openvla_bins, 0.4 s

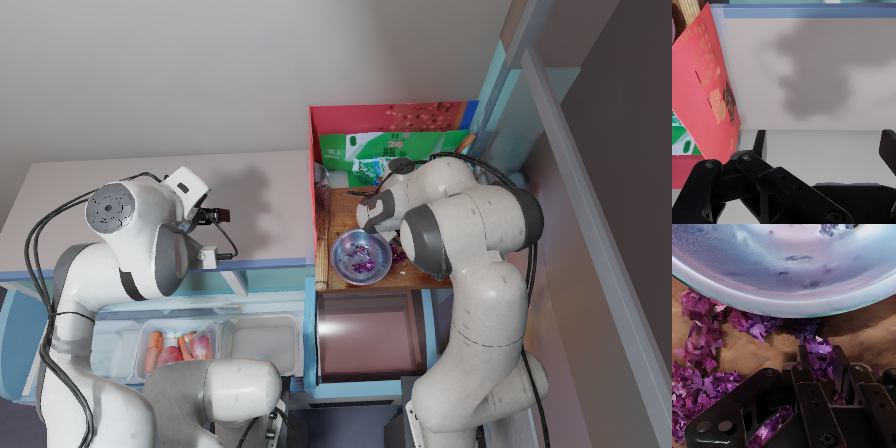R 175 25 1281, 2 51 86, -63 -66 41, 23. L -296 -11 863, 2 3 100, -100 5 2, 87. Camera 1136, -2 -51 -86

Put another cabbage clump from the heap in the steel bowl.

125 112 91 128 128 128 65 128 128 128 128 128 128 254
